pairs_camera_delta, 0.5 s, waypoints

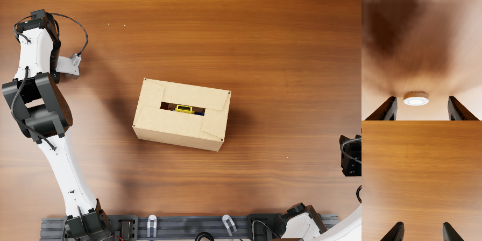R 406 47 727, -3 -54 84, 100 -2 2, 35. L -431 -127 960, -43 42 80, 28 91 -32, 46. Camera 896, 0 -30 -95

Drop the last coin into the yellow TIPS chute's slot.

R: position x=+0 y=+0 z=+0 rotation rx=-0.2 ry=-0.2 rz=-0.1 grip=+1 | L: position x=-2 y=-3 z=+4 rotation rx=+1.7 ry=+0.2 rz=-0.1 grip=-5
